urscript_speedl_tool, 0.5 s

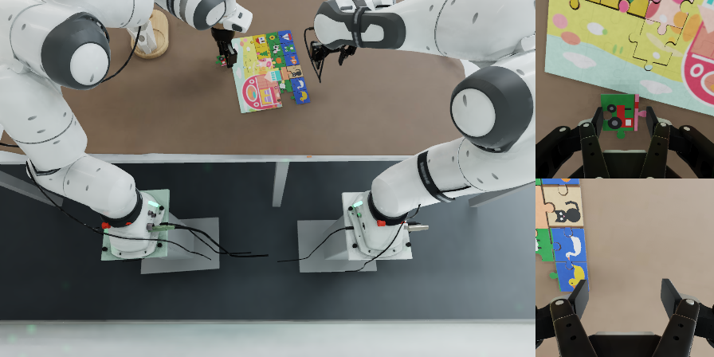R 205 806 671, 1 100 -1, 98 -1 20, 72. L -133 874 747, -4 100 -1, 46 1 -89, 57. Camera 913, 1 94 33, 100 -1 0

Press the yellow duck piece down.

speedl(in_tool([0.021, 0.100, -0.078, 0.00, 0.00, 0.01]), a=5) # right
rq_move(1) # right
speedl(in_tool([0.031, 0.063, -0.003, 0.04, -0.01, 0.56]), a=5) # left
rq_move(118) # left
